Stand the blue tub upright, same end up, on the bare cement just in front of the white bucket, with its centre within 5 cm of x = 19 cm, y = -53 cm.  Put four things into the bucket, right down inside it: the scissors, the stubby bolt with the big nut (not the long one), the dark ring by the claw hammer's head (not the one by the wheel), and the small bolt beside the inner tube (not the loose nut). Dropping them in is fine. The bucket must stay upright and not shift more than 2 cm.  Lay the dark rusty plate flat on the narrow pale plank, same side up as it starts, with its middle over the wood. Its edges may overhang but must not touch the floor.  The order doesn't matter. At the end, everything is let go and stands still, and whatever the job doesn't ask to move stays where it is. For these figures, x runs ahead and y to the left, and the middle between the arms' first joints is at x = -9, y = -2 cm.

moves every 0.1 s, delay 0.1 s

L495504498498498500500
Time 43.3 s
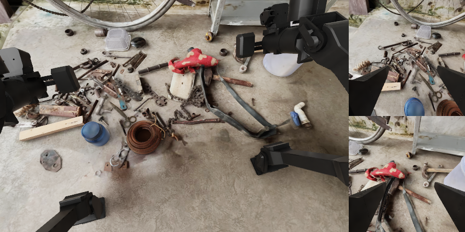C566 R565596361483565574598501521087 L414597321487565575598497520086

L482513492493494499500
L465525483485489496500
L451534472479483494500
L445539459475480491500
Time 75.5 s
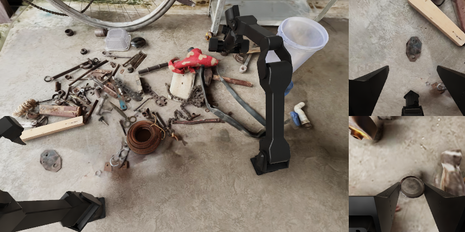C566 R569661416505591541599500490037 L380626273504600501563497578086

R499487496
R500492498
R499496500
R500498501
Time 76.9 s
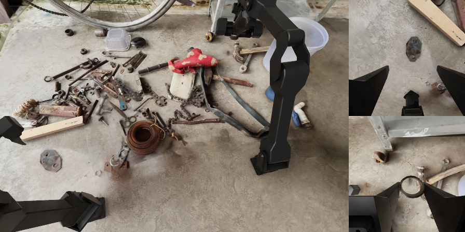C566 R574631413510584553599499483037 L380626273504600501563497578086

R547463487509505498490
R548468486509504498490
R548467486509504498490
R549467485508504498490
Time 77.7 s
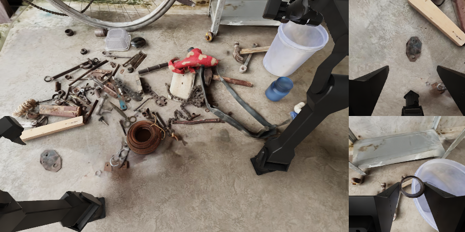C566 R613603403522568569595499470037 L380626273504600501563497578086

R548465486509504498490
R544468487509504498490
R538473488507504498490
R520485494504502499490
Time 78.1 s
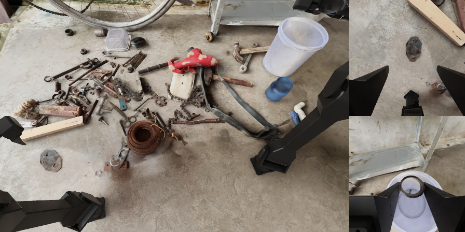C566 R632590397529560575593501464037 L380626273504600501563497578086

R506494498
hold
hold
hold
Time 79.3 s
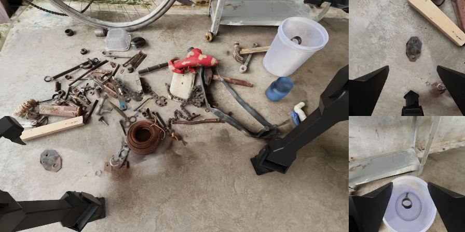C566 R635585396530557576593501463061 L380626273504600501563497578086

hold
hold
hold
R497501502
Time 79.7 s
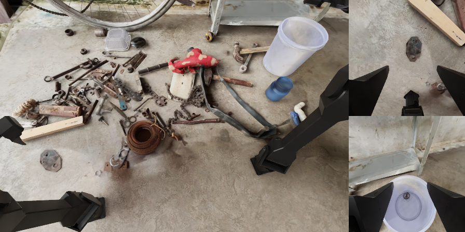C566 R635586396530557576593501463060 L380626273504600501563497578086

R488504508500497500500
R476507515499494500500
R462511523499492500500
R448514528499490501500
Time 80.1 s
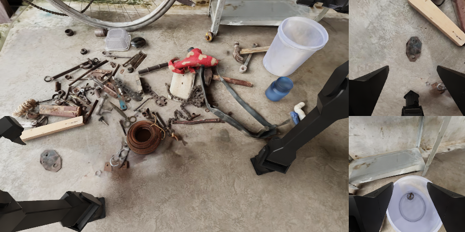C566 R628588400525558577595501469060 L380626273504600501563497578086

R435517530499488501500
R421519531499486501500
R410522528499484500500
R398525523498483500500
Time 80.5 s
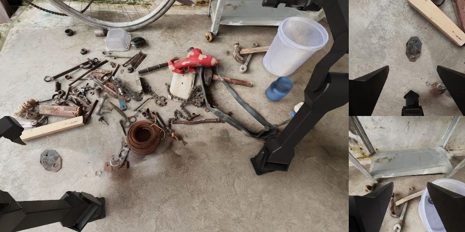C566 R600595413510560580599501486060 L380626273504600501563497578086

R386528515498481500500
R378530506498481500500
R372532494498480500500
R368533481498479500500
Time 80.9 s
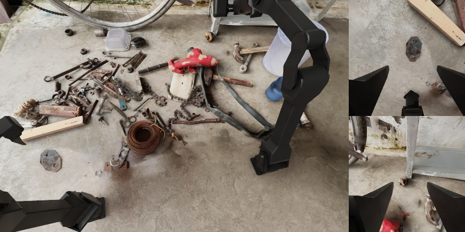C566 R553607418489562578599501513060 L380626273504600501563497578086

R366535467498478500500
R368535453499479500500
R373535440499479499500
R382535429499480499500
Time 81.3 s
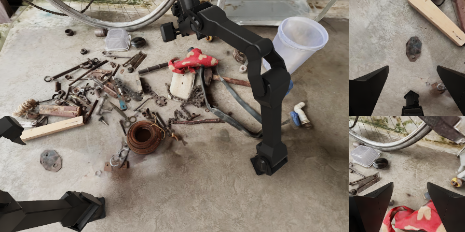C566 R500622404467564569591501542060 L380626273504600501563497578086

R392534420499480499500
R402533413499481499500
R416532410499482499500
R428529411499483499500
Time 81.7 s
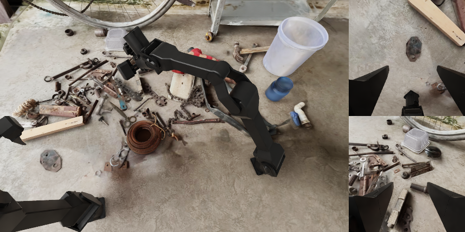C566 R457636371451566557576500565060 L380626273504600501563497578086

R441527415500485499500
R454524422500487499500
R464520430500489500500
R474517444500492500500
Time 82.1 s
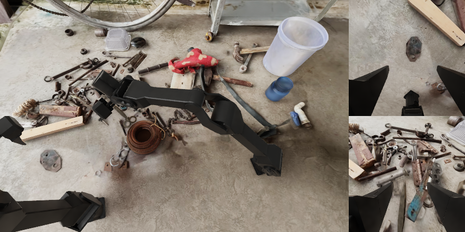C566 R433647338441567545561500580060 L380626273504600501563497578086

R482512459500494500500
R491507477500496500500
R497501492
hold
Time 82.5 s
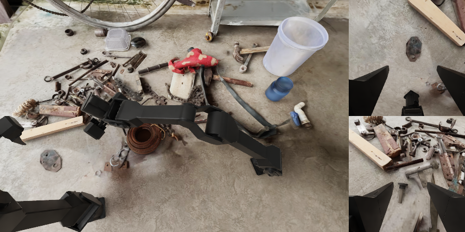C566 R427652323438567540554500584060 L380626273504600501563497578086

hold
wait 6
R496504499500500500484
R493510497501499501484
R491512497501499501495
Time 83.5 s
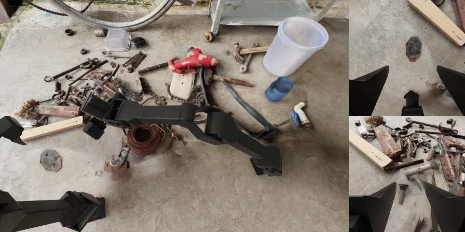C566 R426652323437567540554500584043 L380626273504600501563497578086

R492514497501499501508
R492512499
R495509499
R496509501
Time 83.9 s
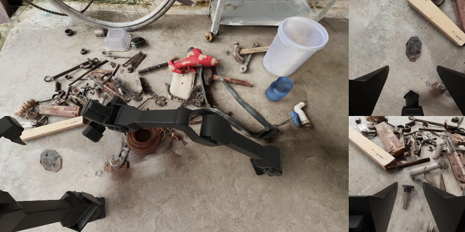C566 R423657322436565541553500585044 L380626273504600501563497578086

R497510501
R496511501
R497512501
R498507500
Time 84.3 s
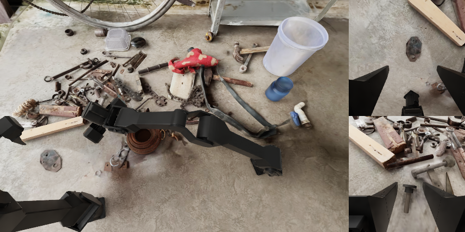C566 R422661323436565540553500585044 L380626273504600501563497578086

R499505501
R499504501
R499504500500500500460
R500502501501500500460
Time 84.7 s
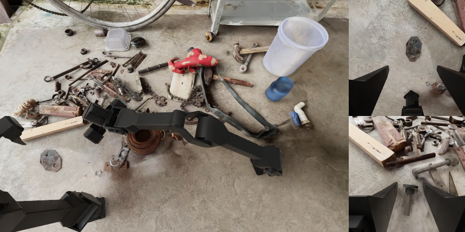C566 R421662323436565540553500585037 L380626273504600501563497578086

R500501501500500500470
R501502500500500500479
R500501499500500500480
R501502500500500500480
